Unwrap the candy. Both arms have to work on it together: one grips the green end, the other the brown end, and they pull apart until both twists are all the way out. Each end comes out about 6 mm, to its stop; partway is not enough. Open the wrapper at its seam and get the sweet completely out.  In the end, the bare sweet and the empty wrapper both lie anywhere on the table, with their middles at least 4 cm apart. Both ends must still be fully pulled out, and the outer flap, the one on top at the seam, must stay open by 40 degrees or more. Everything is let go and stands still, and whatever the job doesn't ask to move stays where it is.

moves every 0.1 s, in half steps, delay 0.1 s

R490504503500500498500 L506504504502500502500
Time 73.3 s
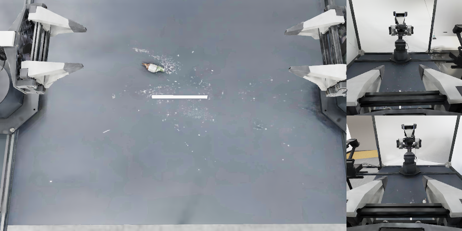C577 R548627302400491498498502600062 L462627302600495499498498400062

R480508503500502494500 L514508507506498504500
R454516509499504486493 L531524516515496511493
R433518512495506482493 L546536525519496517493
R415528517495508480490 L554544533519496521490
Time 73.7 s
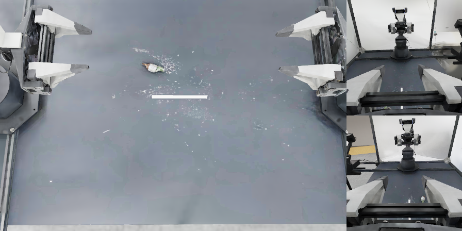C577 R542631303400499500500502600056 L466633303600502499499503400057

R407536522495510478493 L558546536521498521493
R405544524497510478490 L557556539519502523490
R405552526497512478493 L555564539520504525493
R408562528497512480491 L547572541516506527491
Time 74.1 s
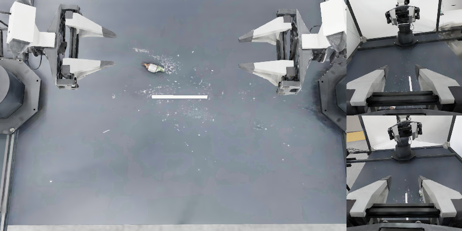C577 R524644308402518507507503600043 L475647310598521499496514401044

R410570528497512480494 L541578540512506527494
R414578531497512480490 L533582540508508530490
R416586533497514480493 L527590540506510532493
R424596533497514480490 L517594543502510532490
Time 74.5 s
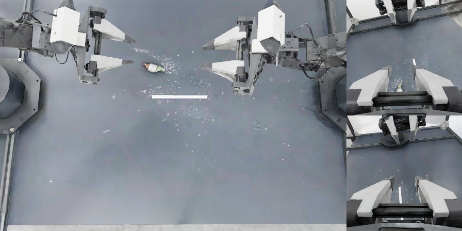C577 R510662313407534513515503599032 L480665316591541495488515402033

R428600533497512480494 L509600544500510534493
R440600532499512482495 L497600540496510534495
R448600531501512482500 L490598537494510532500
R460586527501510486500 L484586531494510530500
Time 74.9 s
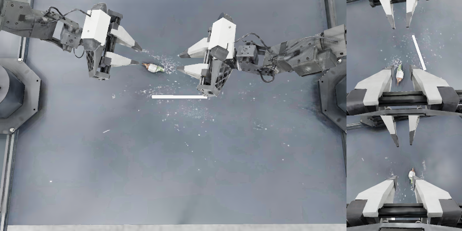C577 R501684318414548519522501597026 L478684321579560488479507402027

R465576522499508488500 L480574527492508527500
R473554520500508494500 L481556523493506520500
R479540517500506496500 L483546521495504516500
R483520511500504500500 L491526517499504510500
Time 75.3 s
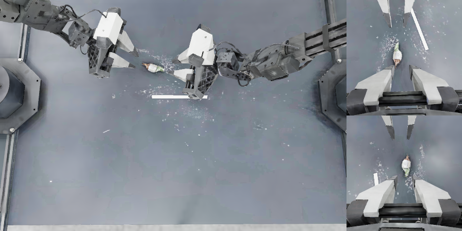C577 R499696321419555522526500597026 L474695323570569481475499403027

R485504509502502502500 L497514514500502504500
R486488505 L501502510
R490480503 L505494510
R490476499 L507490510
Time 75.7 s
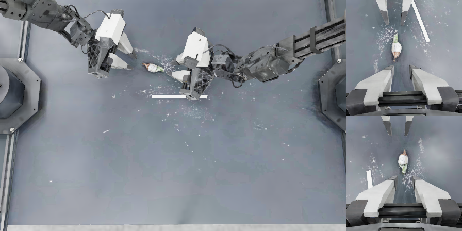C577 R498700322421556523527499596026 L473698324567571480474497403027

R488474501500502506500 L507490510
R490476501500500506500 L507490510
R488474499500500506500 L504492508
R492478499 L504494508
